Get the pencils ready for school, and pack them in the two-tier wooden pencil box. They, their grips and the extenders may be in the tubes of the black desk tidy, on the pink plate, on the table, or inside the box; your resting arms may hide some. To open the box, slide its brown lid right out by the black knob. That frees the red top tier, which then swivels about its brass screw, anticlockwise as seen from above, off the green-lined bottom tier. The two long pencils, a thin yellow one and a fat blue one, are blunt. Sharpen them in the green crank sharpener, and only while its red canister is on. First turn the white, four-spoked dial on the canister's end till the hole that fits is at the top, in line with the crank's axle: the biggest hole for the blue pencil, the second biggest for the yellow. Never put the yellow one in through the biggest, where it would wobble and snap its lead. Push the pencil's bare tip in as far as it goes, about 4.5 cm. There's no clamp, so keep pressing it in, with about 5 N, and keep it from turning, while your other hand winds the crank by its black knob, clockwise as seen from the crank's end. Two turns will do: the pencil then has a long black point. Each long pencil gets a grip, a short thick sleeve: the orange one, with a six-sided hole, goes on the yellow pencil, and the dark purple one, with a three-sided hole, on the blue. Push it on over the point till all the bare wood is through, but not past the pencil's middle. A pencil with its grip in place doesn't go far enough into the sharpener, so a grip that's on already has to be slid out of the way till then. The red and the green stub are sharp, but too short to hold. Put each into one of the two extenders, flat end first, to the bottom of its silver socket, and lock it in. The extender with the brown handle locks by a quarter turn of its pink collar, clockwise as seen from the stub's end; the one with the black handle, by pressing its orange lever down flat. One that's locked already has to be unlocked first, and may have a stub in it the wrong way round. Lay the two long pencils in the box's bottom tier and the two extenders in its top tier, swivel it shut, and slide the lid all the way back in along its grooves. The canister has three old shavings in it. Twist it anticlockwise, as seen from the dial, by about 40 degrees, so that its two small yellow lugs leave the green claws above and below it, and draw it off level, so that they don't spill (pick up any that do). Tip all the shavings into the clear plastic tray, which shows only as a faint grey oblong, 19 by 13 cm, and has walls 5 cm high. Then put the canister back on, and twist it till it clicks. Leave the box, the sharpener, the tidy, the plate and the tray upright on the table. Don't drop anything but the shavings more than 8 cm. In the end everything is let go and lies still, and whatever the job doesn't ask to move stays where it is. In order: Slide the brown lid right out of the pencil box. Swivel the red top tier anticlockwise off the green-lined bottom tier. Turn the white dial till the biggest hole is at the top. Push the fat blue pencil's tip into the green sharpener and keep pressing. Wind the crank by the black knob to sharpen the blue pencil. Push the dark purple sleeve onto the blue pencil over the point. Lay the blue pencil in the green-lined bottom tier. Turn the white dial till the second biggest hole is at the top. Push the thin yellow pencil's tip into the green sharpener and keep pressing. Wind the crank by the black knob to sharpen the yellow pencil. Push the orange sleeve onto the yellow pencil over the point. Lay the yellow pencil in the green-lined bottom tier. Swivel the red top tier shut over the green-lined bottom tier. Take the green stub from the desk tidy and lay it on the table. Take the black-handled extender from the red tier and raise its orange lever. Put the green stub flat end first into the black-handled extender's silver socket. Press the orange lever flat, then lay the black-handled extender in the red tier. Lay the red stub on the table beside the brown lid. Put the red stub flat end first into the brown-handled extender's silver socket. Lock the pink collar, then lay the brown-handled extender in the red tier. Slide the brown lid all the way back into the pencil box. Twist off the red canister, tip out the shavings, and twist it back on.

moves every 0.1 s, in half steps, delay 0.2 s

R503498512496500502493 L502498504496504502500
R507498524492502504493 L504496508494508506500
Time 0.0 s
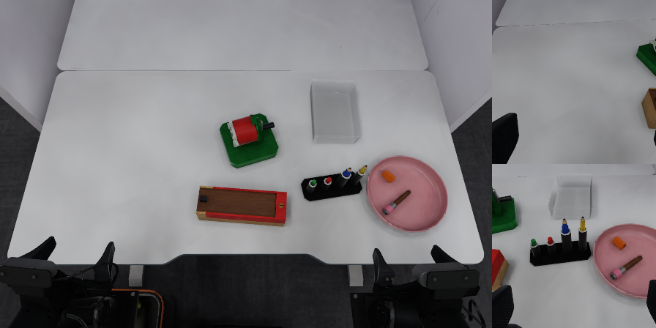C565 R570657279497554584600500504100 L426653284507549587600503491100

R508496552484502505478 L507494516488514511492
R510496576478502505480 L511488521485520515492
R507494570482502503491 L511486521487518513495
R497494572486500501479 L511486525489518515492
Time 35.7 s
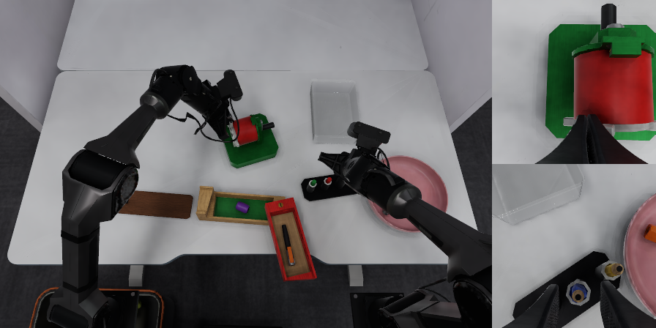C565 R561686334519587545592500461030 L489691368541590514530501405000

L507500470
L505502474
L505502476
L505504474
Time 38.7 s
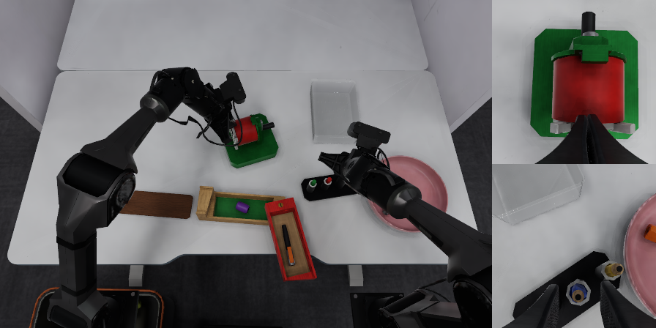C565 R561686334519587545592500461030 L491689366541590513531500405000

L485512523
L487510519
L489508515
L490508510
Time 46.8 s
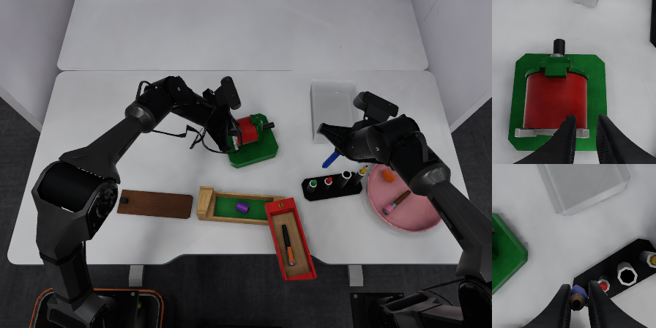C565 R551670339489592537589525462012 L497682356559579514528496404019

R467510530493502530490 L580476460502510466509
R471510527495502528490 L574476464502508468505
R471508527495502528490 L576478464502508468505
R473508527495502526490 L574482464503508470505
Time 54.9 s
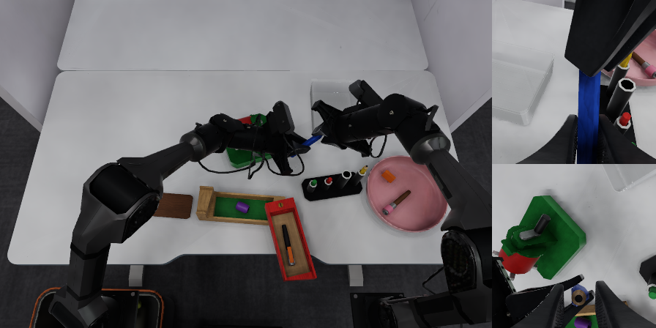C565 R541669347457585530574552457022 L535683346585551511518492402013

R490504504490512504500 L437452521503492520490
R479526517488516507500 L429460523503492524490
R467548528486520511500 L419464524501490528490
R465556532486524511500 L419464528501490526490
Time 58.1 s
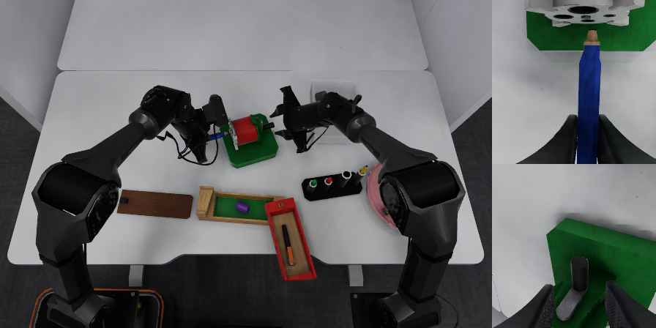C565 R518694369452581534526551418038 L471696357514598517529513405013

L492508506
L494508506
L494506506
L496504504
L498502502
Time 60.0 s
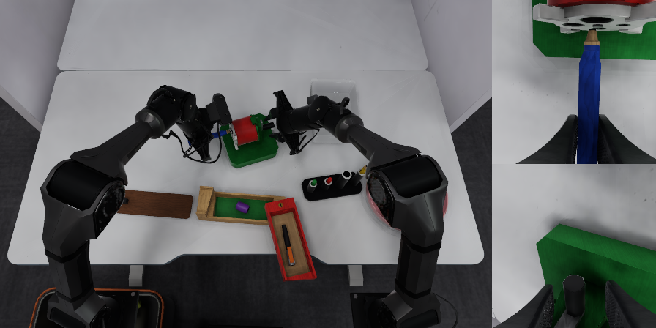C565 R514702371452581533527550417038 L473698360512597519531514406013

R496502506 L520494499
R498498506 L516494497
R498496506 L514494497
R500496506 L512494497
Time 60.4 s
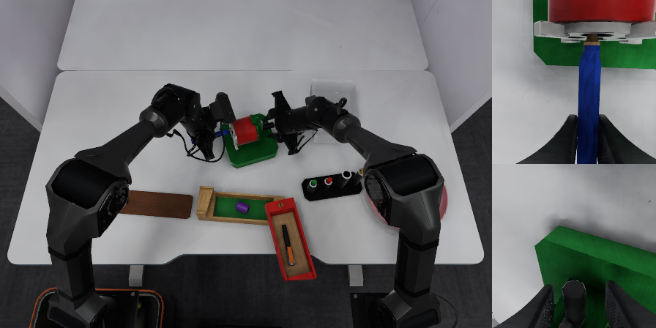C565 R514703371452581533527550417038 L475698360512597519531514406013

R500496504 L510494498
L508494496
L508494496
L508494498
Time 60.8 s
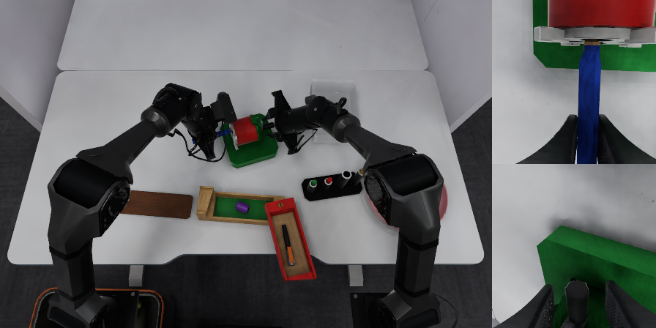C565 R513702372452581534527550418038 L475698360512597519531514406013

L506496498
L502498500
hold
hold
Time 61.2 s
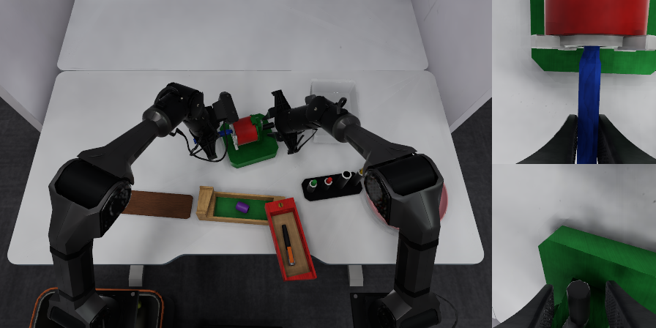C565 R513702372452581534527550418038 L476697360513598518530514406013

L502500500
L504500502
R500500500500500500493 L514498505
R500500500500500500493 L522498507
R500500500500500500491 L530500507
R500500500500500500494 L534500508
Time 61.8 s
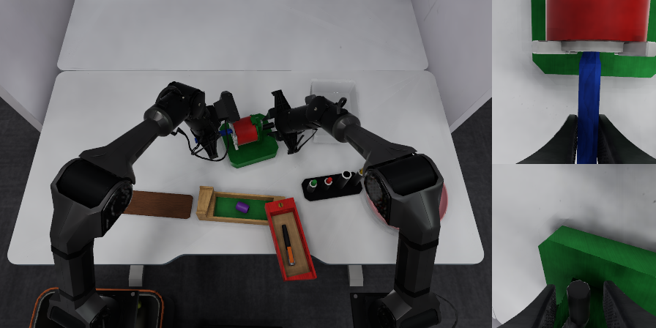C565 R513702372452581534527550418031 L478697361513597518530514406013

R500500500500500500492 L532500508
R500500500500500500494 L528498509
L516498505
L514496503502500498490
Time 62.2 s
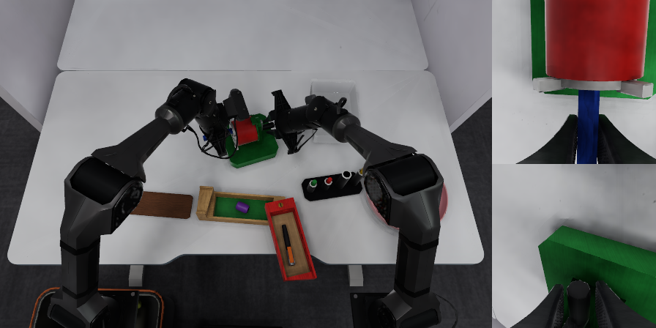C565 R513702372452581534527550418020 L483697362512598518530514406013

L516496503
L520494505504500494490
L524492507504500494490
L528490509506500492490
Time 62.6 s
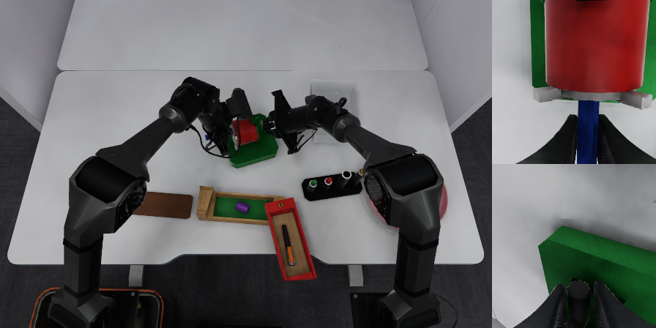C565 R513702372452581534527550418020 L484697362512598518530514406013

L530490509508500492490
L532490508508502490490
L534488508508502490490
R500500500500500500480 L532488508508502490490
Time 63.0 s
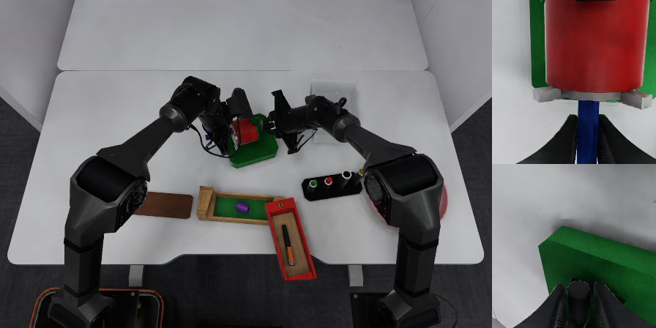C565 R513702372452581534527550418020 L484697362511598517530513406013

R500500500500500500480 L532488508508502490490
R500500500500500500485 L533488510508502490490
R500500500500500500485 L533488510508502490490
R500500500500500500485 L532488508508502490490
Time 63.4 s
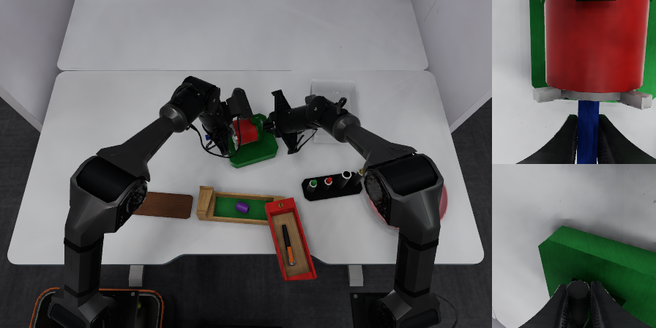C565 R513702372452581534527550418016 L484697362511598517530513406013

L526490507508502492490
L524490507508500492490
L524490507508500492490
L524490507508500492490
L524490507508500492490
L524490507508502492490
L524490507508502492490
L524492507508502494490
L524490507508500492490
L524490507506500492490
L524490507508502492490
L524490507508502494490
L524490507506502494490
R504502492 L524490507506500492490
R505502484 L524490507508500492490
R511496469 L524490507508502492490
R514490457 L524490507506502492490
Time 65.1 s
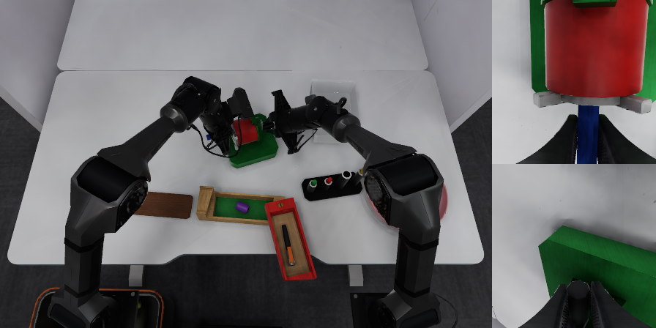C565 R514702372452581534527551418016 L484697363512598518530513406013

R514476459 L522490507508500494490
R512466463 L524490507508500492490
R509456476 L524490507506500492490
R505450484 L524490507506500492490
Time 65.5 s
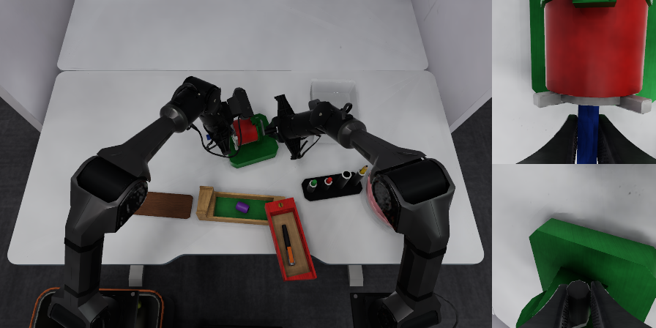C565 R515699366452581535527551418016 L484697363512598518530513405013

R500446498 L524490507508500492490
R497444512 L522490507508500494490
R491450526 L524492507506500492490
R488452537 L524492507506500492490
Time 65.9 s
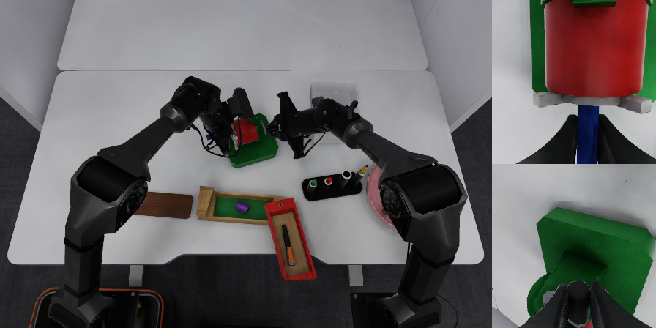C565 R516693365453582533527549417016 L484697363512598518530513406013

R486468547 L522490507506500494490
R488488543 L524490507506500494490
R488502543 L524490507506500492490
R488512543 L524490507508500492490
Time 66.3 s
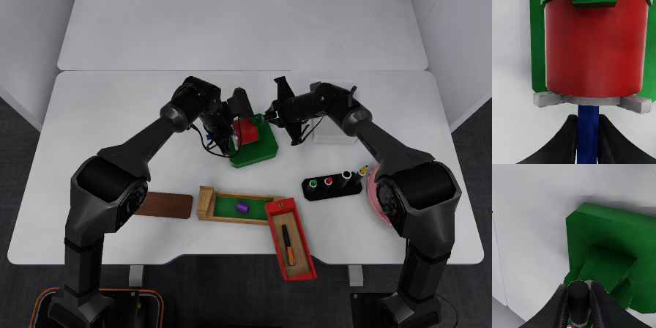C565 R513687372452581534527551418016 L484697363512598518530513405013

R490524537 L524490507508500492490
R493532530 L524492507506500492490
R497538520 L524490507506500492490
R499542512 L524490507508500494490
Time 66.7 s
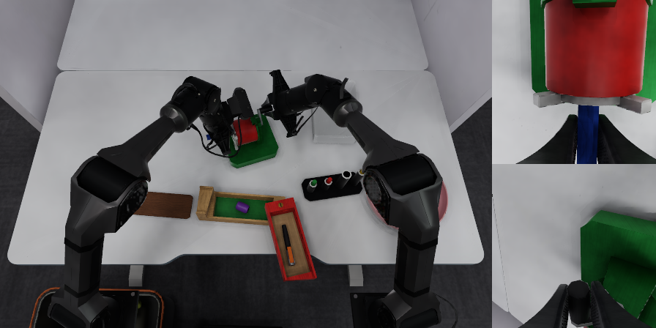C565 R511692378452581533527550417016 L484697363512598518530513405013

R504544500 L524490507508500494490
R508546492 L524490507506500492490
R511542479 L524490507506500492490
R515538469 L524490507508500492490
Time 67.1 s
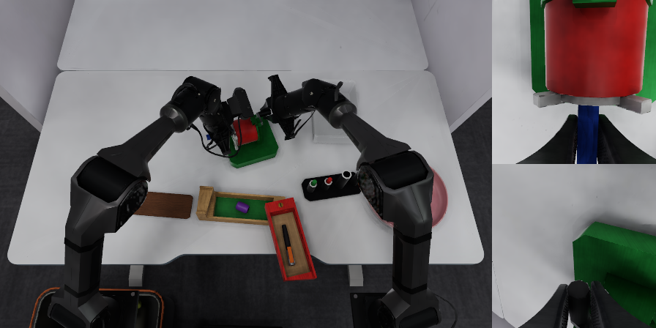C565 R512698378453582533527549417016 L484697363512598518530513405013

R518528459 L524490507508500492490
R520522449 L524490507506500494490
R519504447 L524492507506500494490
R520490449 L524490507508500492490
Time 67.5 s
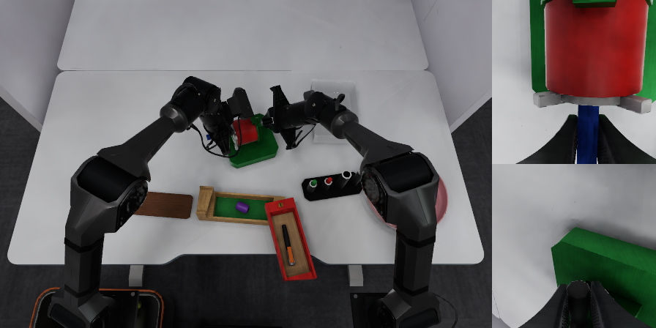C565 R513702373452580535527551418016 L484697363512598518530513405013

R516476455 L524490507508500492490
R514466463 L524490507508500492490
R509456476 L524490507506500494490
R505448484 L524490507506500494490
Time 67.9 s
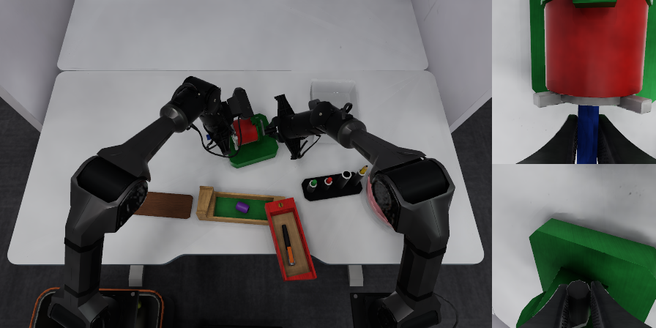C565 R515699366452581534527551418016 L484697363512598518530513406013

R500444498 L524490507508500492490
R496444510 L524490507508500492490
R491448526 L524490507508500494490
R488450539 L524490507508500494490
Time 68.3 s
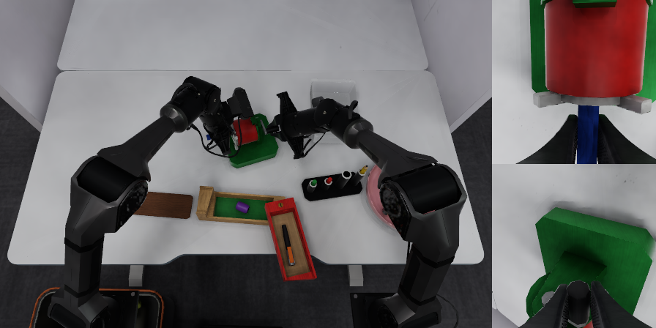C565 R516693365453582533527549417016 L484697363512598518530513406013

R484462551 L524490507506500492490
R484482551 L524490507508500492490
R488502545 L524490507508500494490
R488512543 L524490507508500494490
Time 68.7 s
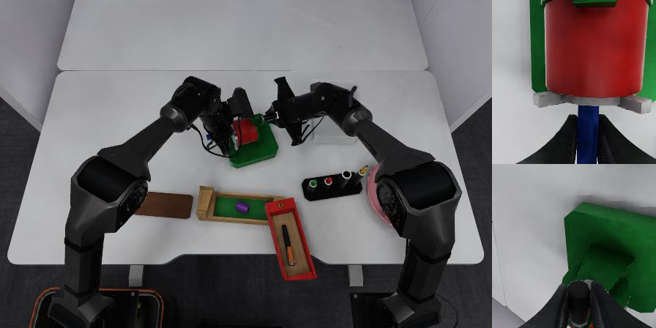C565 R513687372452581534527550418016 L484697363512598518530513406013

R490524539 L524490507506500492490
R492532532 L524490507508500492490
R497540522 L524490507508500494490
R499544514 L524490507508500494490
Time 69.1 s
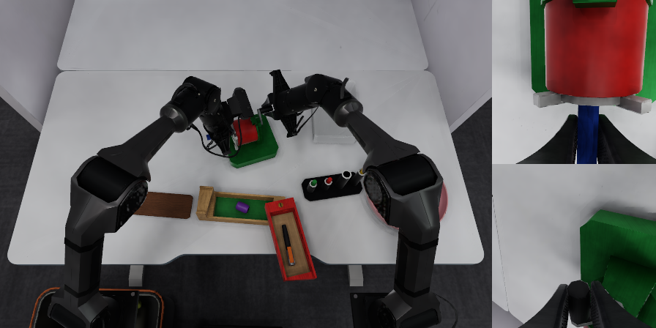C565 R512691378452581533527549417016 L484697363512598518530513406013

R504546502 L524490507508500492490
R506544494 L524490507506500492490
R506536492 L524490507508500494490
R509528488 L524490507508500494490
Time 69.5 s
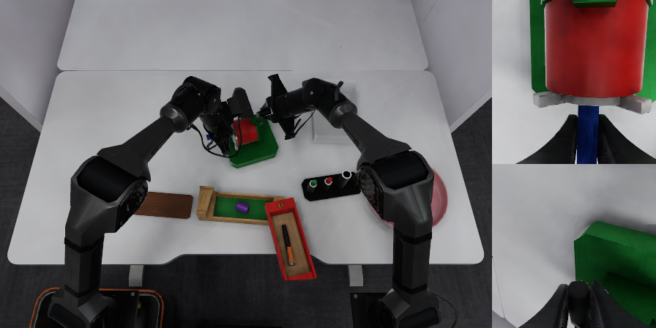C565 R511698378452581533527549417016 L484697363512598518530513406013

R509520486 L524490507508500492490
R511522479 L524490507508500492490
R511522477 L524490507508500494490
R511518479 L524490507508502494490
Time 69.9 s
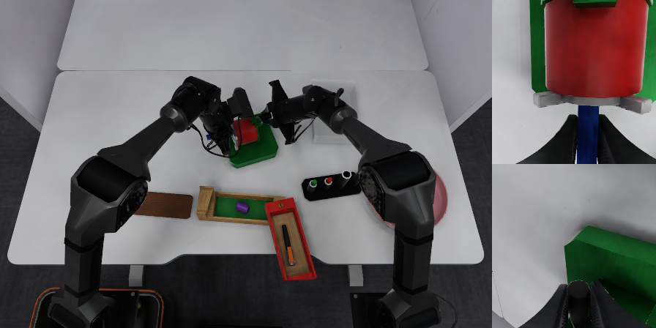C565 R512700377452580535527552419016 L484697363512598518530513406013

R511514477 L524490507508500492490
R511510475 L524490507508500492490
R511508477 L522490507508500494490
R509504484 L524490507508502494490
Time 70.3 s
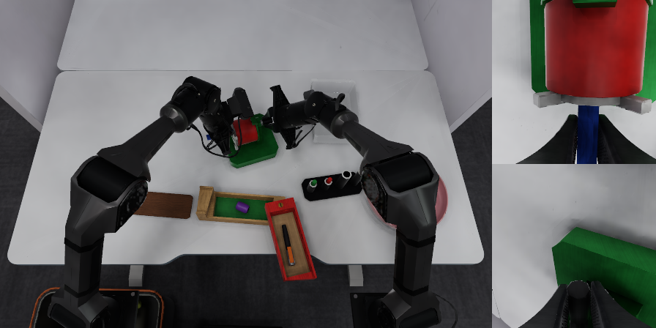C565 R513702374452580535527551418016 L484697363512598518530513406013

R508502490 L524490507506500492490
R506502492 L524490507508500494490
R506502492 L524490507508502494490
R506502494 L524490507506500492490
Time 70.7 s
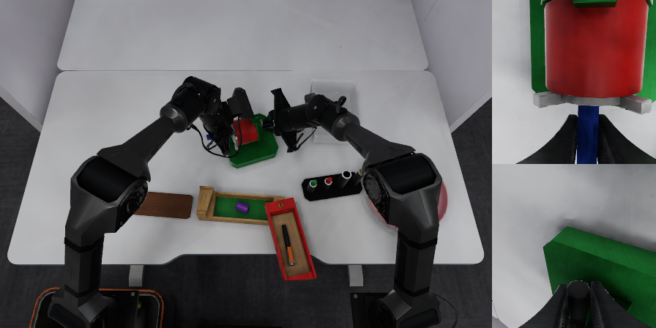C565 R513702373452581535527551418016 L484697363512598518530513406013

R506502494 L524490507508500494490
R506502496 L524490507508502494490
R504502496 L524490507506500492490
L524490507508500492490
L524490507508502494490
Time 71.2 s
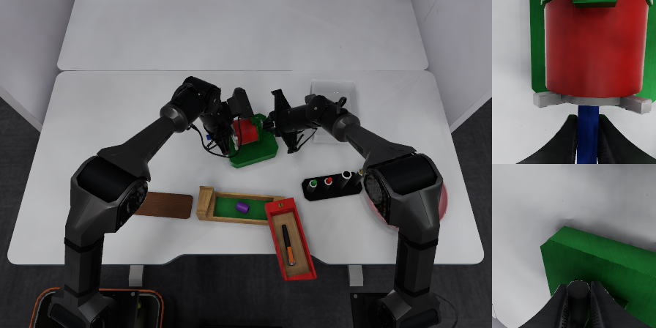C565 R513702372452581534527551418016 L484697363512598518530513406013

L524490507508502494490
L524490507508500494490
L524490507508500494490
L520492507506500494490
L516492507506500494490
R500500500500500500514 L506494506506500496490
R500500500500500500508 L498496504504500498490
R506492496500500500517 L488500501
R510482496500500500511 L478502497500500500490
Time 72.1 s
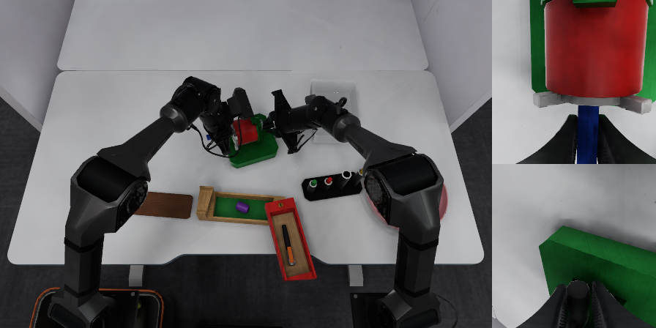C565 R514702372452581534527550418025 L484697363512598518530513406013

R519466489500500500508 L466504494
R527456485 L451504488498500504490
R525460483 L437504483496498506490
R519472487 L427502479494498506490
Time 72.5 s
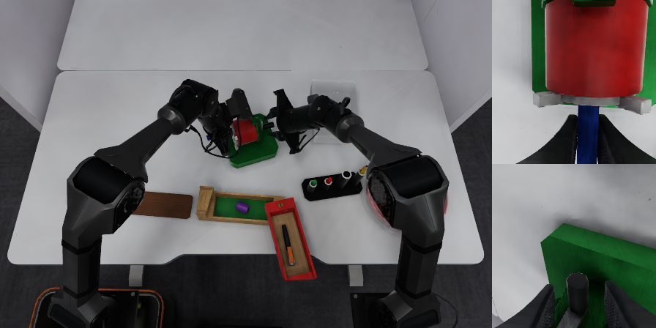C565 R516698370452581535526551418037 L484697362515597520530515406013

R512484489 L431502479494498506490
R508494492 L435502483494500506490
R504498494 L443502485494500506490
R504500496 L447502487494498506490
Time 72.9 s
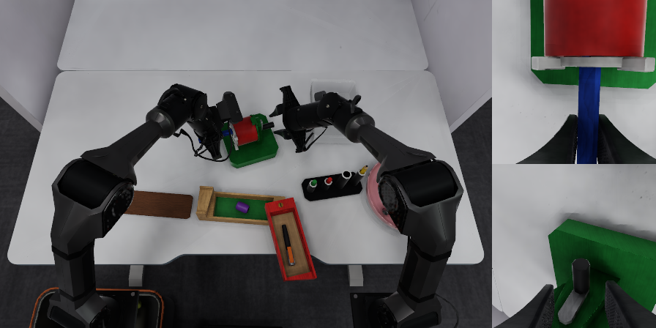C565 R518694369452580535526551418037 L478697360515597520530515406013

R504498498 L449504486494498506490
R504498498 L451506486494498506490
R504498498 L451506486494498506490
L451506484494498506490
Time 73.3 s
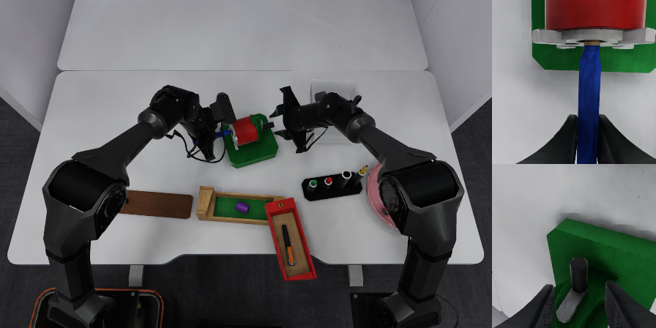C565 R518694369452581534526551418037 L475697359515597520530515406013

L455504486494498506490
L461504488494498506490
L465504490494498506490
L467504490494498504490
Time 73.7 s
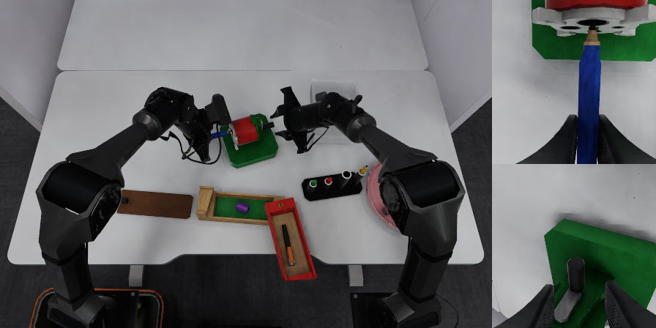C565 R518694368452581534527550417037 L473697359515597520530515406013

L467504490494498504490
L467506490494498506490
L474506491494500506490
L482504491496500504490
L488502493
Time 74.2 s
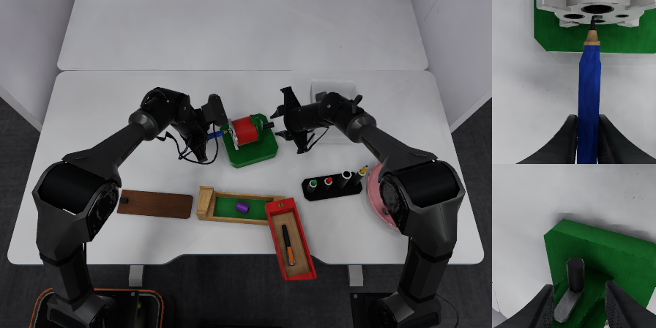C565 R518694368452581534527550417037 L470697359514597519531514406013

L494500496
hold
hold
hold
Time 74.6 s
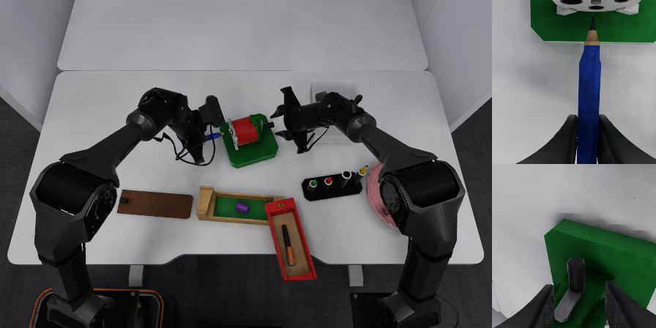C565 R518694368452581534527550418037 L469697357513598518531513406013

hold
R496494494502496498500
R492486490504490496500
R487476479508478492500
R485468471512468489500
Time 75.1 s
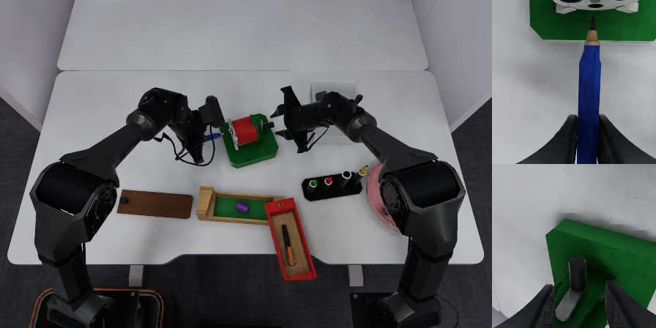C565 R518693368452581534528551418037 L468697357513598518531513406013

R478466461513458485500
R476468457515454485500
R478476455515452483500
R478480455515452483500
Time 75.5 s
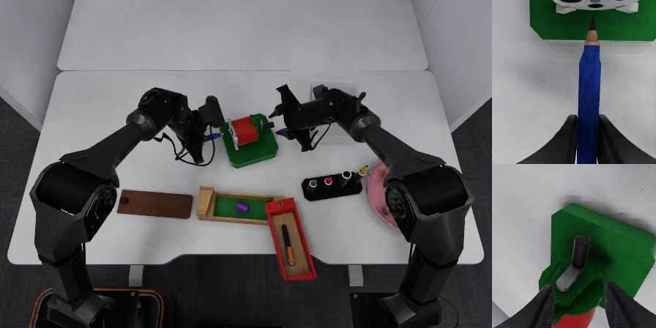C565 R517687364451582531545554429037 L468697357513598518531513406013

R478486453513452483500
R478492451513452483500
R480496451513452483500
R480498451515452483500
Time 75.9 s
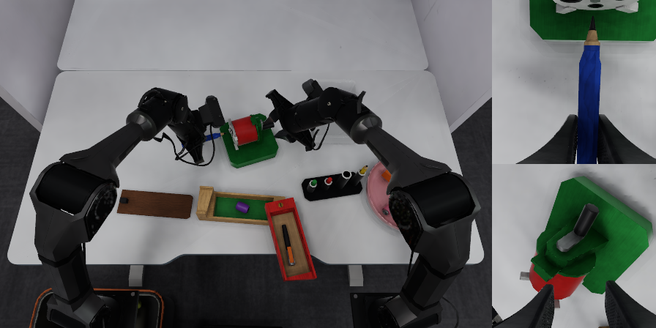C565 R513682358451583526565555448037 L468697357513598518531513406013

R480502451513452481500
R480504451513452481500
R482508451513452481500
R482508451513452483500
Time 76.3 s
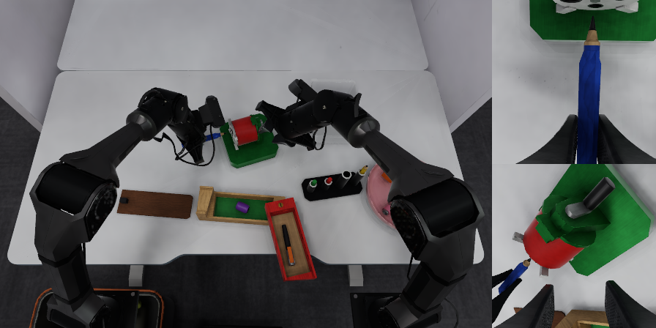C565 R511681351452585521580552471037 L468697357513598518531513406013

R482512451513452483496
R482514451513452483500
R482518451513452483500
R482520451513452483500
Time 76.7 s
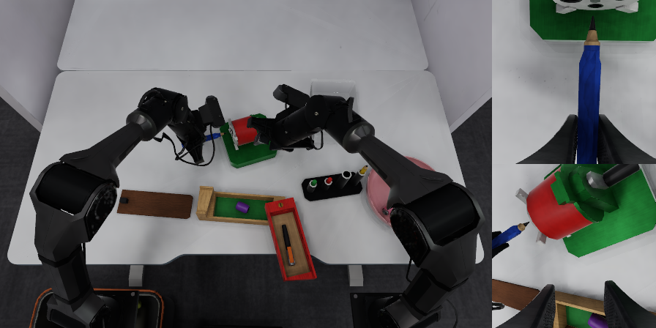C565 R508681345454588516588547497034 L468697357513598518531513406013

R484522453513452483500
R484524453515452483500
R484528453515452483500
R482530453515452483500
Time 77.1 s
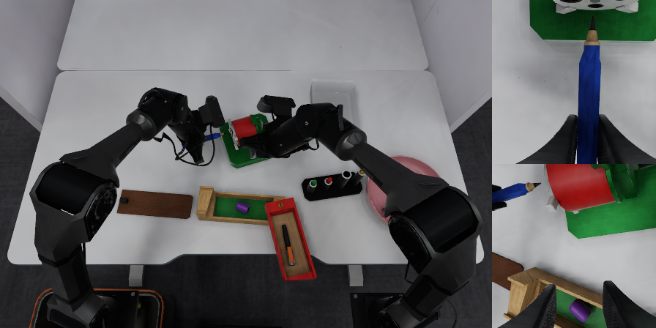C565 R505682338458590512589538523034 L468697357513598518531513406013

R482532457515454483500
R482532459517454483500
R482534459517454485500
R482538459517452485500
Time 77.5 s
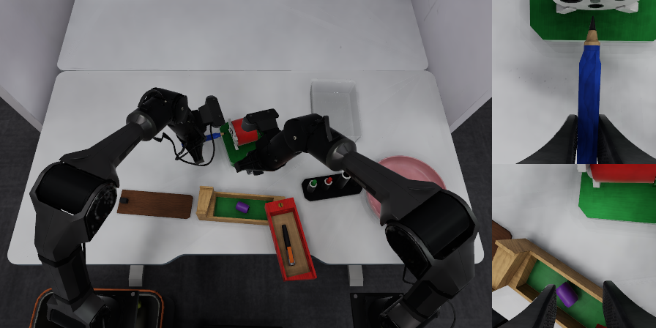C565 R503686331464593509583528548034 L468697357513598518531514406013

R482540461517452485500
R482544461515454485500
R482550459515454483500
R482554461515456485500
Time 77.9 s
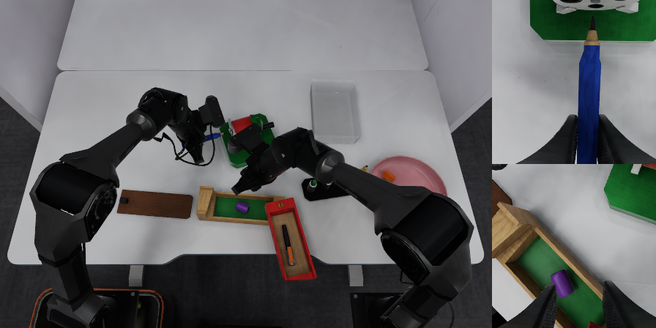C565 R500691325468594509570516570034 L469697357513598518531514406013

R489548471509468488500
R491546476508474490500
R493542480506478492500
R493542478506478492500
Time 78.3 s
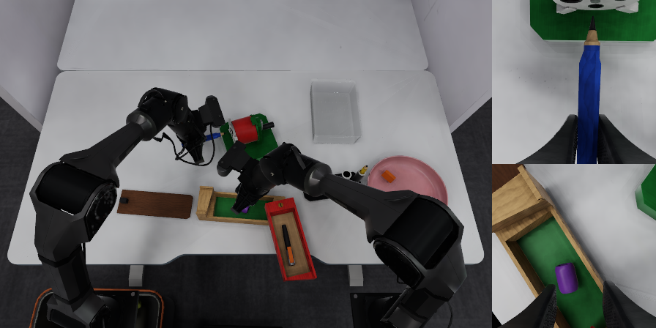C565 R498696321472596510556507582034 L469697357513598518531514406013

R495538480504482494500
R495534482504484494500
R497528486502488494500
R497528486502490494500
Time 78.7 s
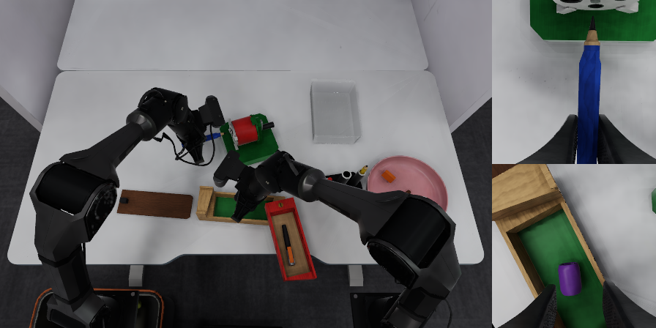C565 R497700319474596511549503587034 L469697357513598518531514406013

R497530484502490496500
R497532484502488496500
R499530484502490496500
R499524488500492496500
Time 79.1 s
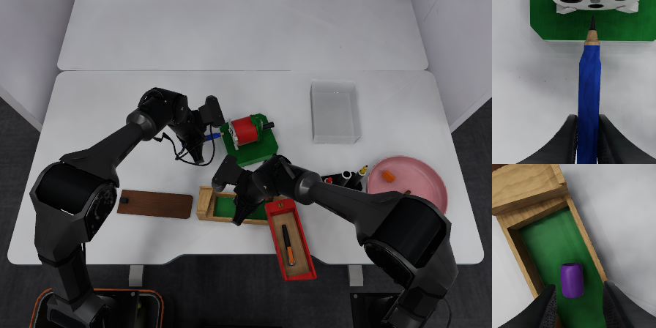C565 R497702318475596511545501589034 L469697357513598518531514406013

R500520490500494496500
R500520490
R500518490
R500516490
